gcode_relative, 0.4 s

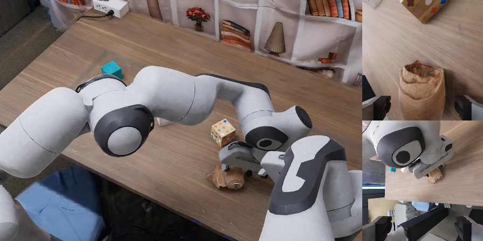R 327 -297 292, 17 66 -73, -8 -73 -68, 78. L 475 -175 52, -28 42 -86, 47 -72 -50, 78. Camera -160 -302 1110, 54 27 -79, 46 -89 0

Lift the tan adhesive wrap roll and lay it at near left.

T2 G91 G1 X-2.8 Y4.3 Z-7.8
